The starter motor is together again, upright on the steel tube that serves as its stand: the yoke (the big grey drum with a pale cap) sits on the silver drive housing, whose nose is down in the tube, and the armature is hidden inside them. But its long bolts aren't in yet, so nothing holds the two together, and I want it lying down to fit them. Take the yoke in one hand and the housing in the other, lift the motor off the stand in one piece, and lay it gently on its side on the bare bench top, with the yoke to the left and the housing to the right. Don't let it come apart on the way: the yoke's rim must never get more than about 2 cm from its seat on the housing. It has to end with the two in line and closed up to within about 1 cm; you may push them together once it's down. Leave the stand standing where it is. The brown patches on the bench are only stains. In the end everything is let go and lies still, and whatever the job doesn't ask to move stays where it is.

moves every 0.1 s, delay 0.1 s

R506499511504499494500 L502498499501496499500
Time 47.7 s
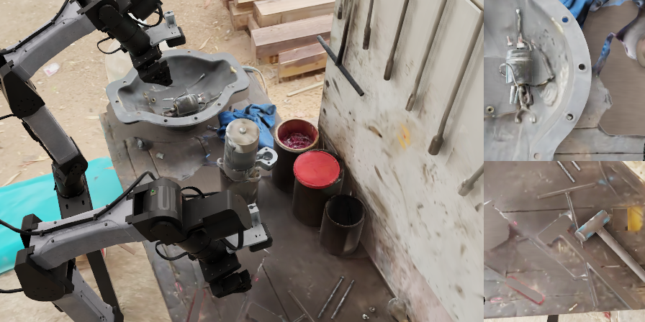C551 R497750392544589516531501405094 L452751524543589516533501406094

R511497522509499488500 L504496498502492498500
R509500537513497483500 L508493491503490497500
R505497551517494478500 L510491485504489496500
R501496560520492474500 L511488478505489495500
R502496563522491472500 L511485476506487494500
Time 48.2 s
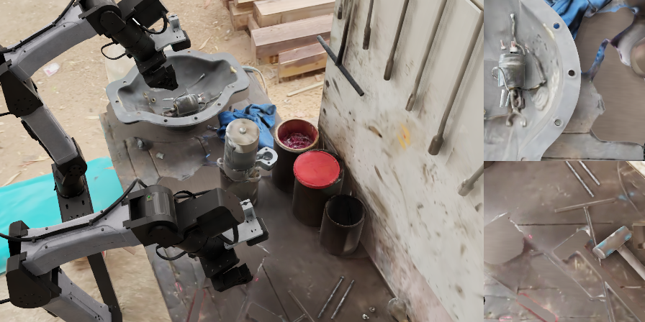C551 R496757404552581527538506408094 L456750518543588519536503407094

R502496564523490472500 L511481474506487493500
R503494564525490472500 L512478475507486492500
R503490563526490472500 L514476476507486491500
R503487562526490471500 L515481476507486493500
R502483559526490471500 L515487477507487495500
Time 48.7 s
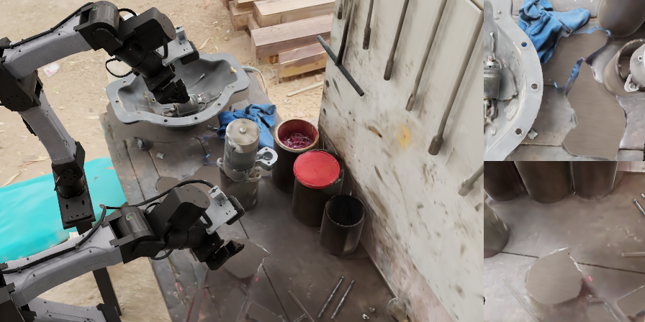C551 R491769428560560553557514419094 L465744502550582527541505409094

R502479555526491471500 L514488478507487496500
R502476550526492472500 L514488479507488495500
R501473547526491473500 L514488480508488494500
R501474544525492475500 L514491482508488494500
R500476541523492476500 L514492483508489494500
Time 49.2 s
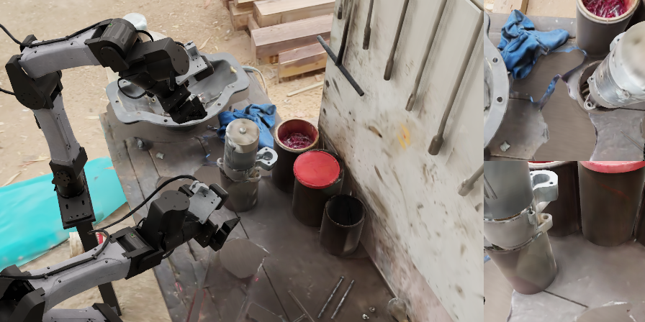C551 R488777448560534573573514434094 L474741487554577534546507411094

R498476539523492478500 L516494483508489493500
R498476536522492479500 L518495482508489493500
R498479531520493481500 L519498482508490492500
R497481528518493483500 L520501483507490492500
R496483523514494487500 L518505486507491493500
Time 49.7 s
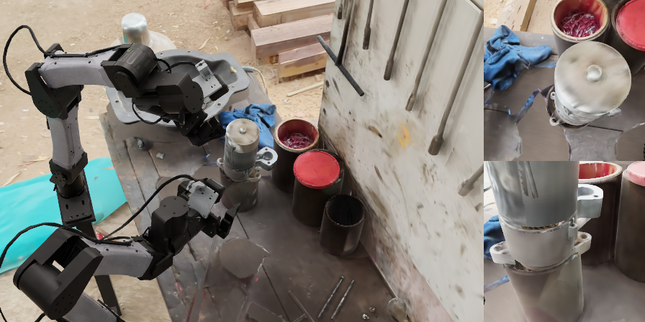C551 R488783461556516582581512442094 L483742475557571542552508415094

R496486519511495489500 L518506487507492492500
R495488512508496492500 L512506491506494495500
R496493509505497495500 L508506495506497498500
R495491506504497496500 L504503500505497499500
R495490505504498497500 L502500503505497499500
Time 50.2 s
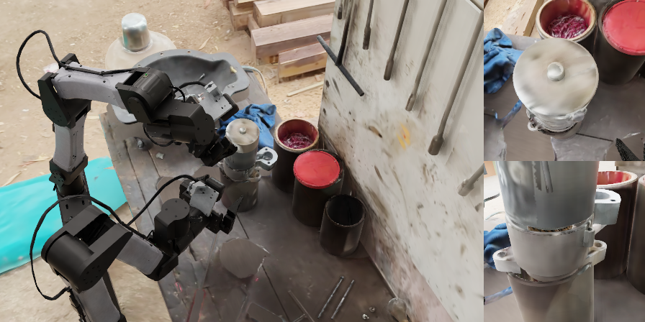C551 R488785464554510583582512445094 L488747469557568546555510417094

R495490504503498497500 L501498504504497499500
R495491504503498497500 L500498504504498499500
R495491504503498497500 L500497504504498499500
R496491504503498497500 L500497504504498499500
R496492503503498497500 L500497504504498499500
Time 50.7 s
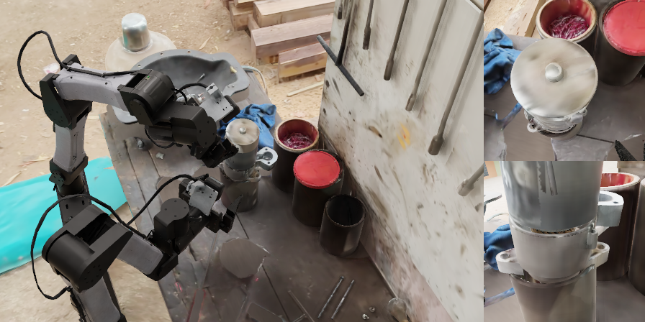C551 R488784465554509584583511446094 L488747469557567547555511417094

R498494502502499498500 L499498503503498499500
R498497501 L498499503
L498499502
L498500501
hold
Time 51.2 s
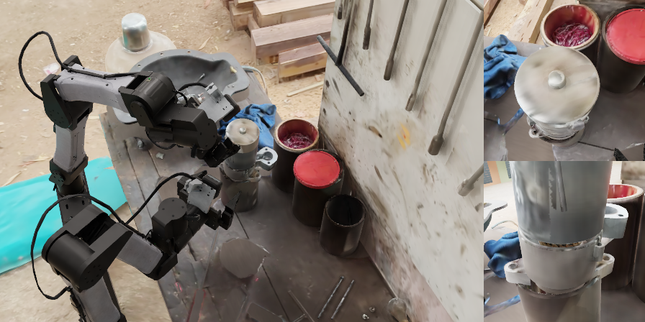C551 R487782465553506584584511446094 L489746470558565550557511419094

hold
hold
hold
hold
R504498506501500499500 L503503504499498500500
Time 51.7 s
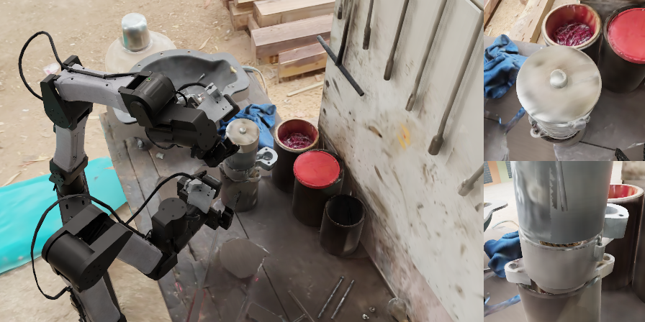C551 R487783465553506584584511446094 L488746470557565550557512419094

R507493511503500498500 L506506507498495500500
R512490521504500497500 L511512512498491500500
R517481529507499495500 L516517515498488501500
R520477534509499494500 L518521521498486502500
R520479533509500494500 L517522523499485502500
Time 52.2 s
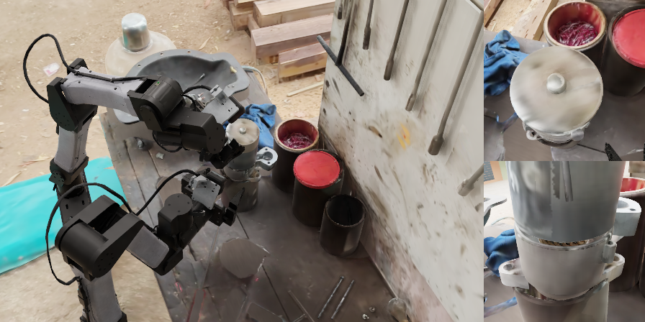C551 R491785472552505585584511448094 L493750472552566554564511424094

R517484530508499495500 L515519521498487501500
R516486526507500496500 L515517518498488499500
R515489520506500497500 L513513514498492499500
R512491517505500497500 L512510512499496500500
R509493513504500498500 L508507510
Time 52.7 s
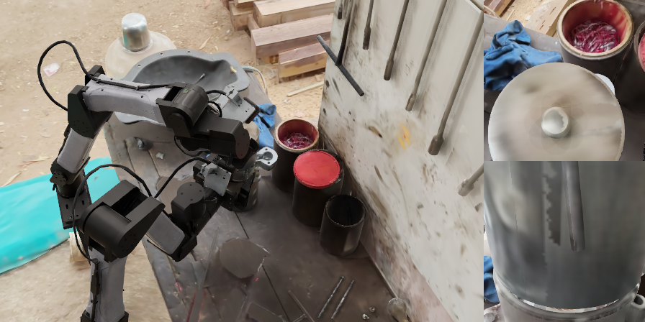C551 R496785481551501586585510449094 L497757478544567559573512432094

R508494511503500499500 L506506509500498500500
R506491508503500499500 L504506507
R505489507503500499500 L503505506
R504489506503500499500 L504505506
R504489506503500499500 L504505506
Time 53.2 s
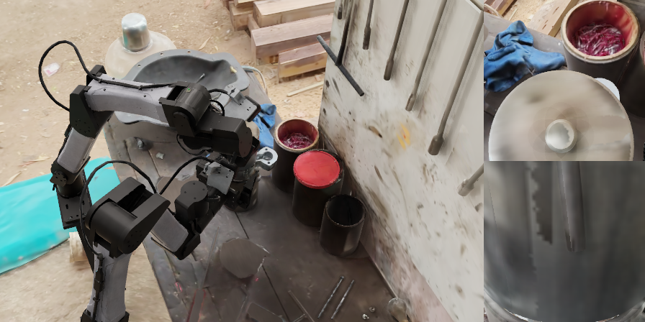C551 R497786482551501586585510449094 L498757479544567560573512433094

R504489506503500499500 L504505506
R504489506503500499500 L504505505
R503492505 L503505504
R502497502 L502504502
L502503500
R501502500 L501502499
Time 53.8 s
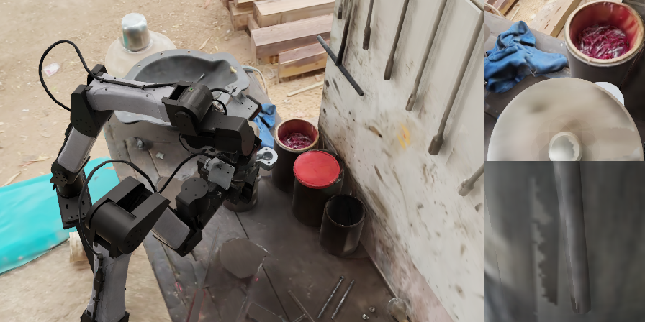C551 R497783484551497586586510449094 L498758480543567560574512434094

R501502500
hold
hold
hold
R501501500500501501460 L500501500500500501460
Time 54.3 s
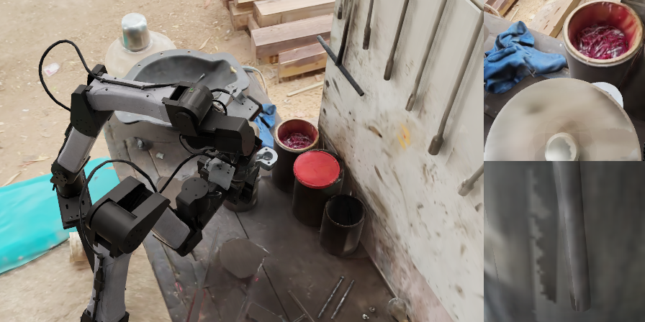C551 R498783484551498586586510449085 L498758480543567560574512434085

R501501500500501500460 L500501500500500501460
R501501500500501500460 L500501500500500500460
R500501500500500500460 L500500500499500500460
R499491500501500497460 L499498502498500499460
R498483500502500495490 L497496503497500499460
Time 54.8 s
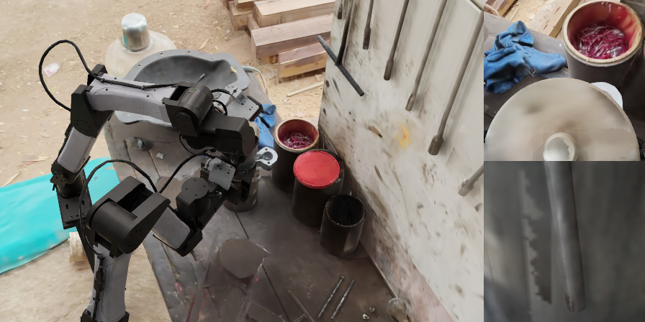C551 R498783484551498586585510449075 L499758480543567560574512434074

R498478500503500493490 L496495504496500498490
R498477500503500493490 L496495504496500498490
R498473500503500492490 L496494505495500498490
R497469500504500491490 L495493506495500498490
R497466500504500490490 L495493506494500498490
